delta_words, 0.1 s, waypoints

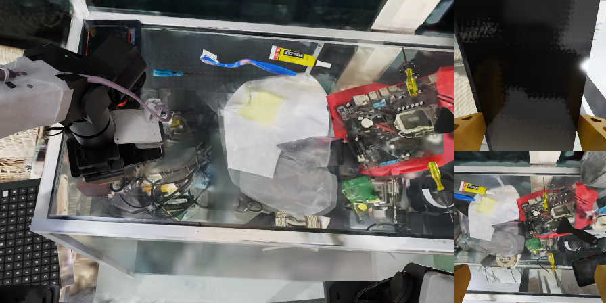R 358 396 277, 1 88 47, 100 0 -1, 94. L -153 684 248, -2 100 3, 23 4 -97, 67. Camera 707, 7 94 34, 100 -7 0

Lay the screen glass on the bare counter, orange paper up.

R left 8 near 3 tipaway 1 ccw 1 tipleft 2 L right 3 up 25 tipnear 1 ccw 1 close 6
